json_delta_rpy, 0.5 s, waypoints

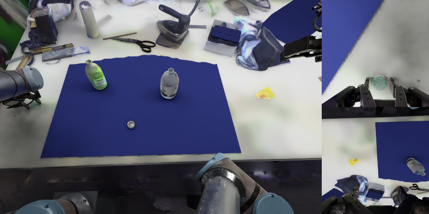R 368 -369 419, 46 0 -89, 3 100 1, 87. L 458 574 20, 0 0 -100, -50 86 0, 46. Camera 69 -2 745, 45 -3 -89, -3 -100 2

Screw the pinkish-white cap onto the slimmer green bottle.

{"left": {"position": {"x": -0.9, "y": -1.1, "z": 1.6}, "rotation": {"roll": -0.1, "pitch": 0.3, "yaw": -0.2}, "grip": 0.20}}
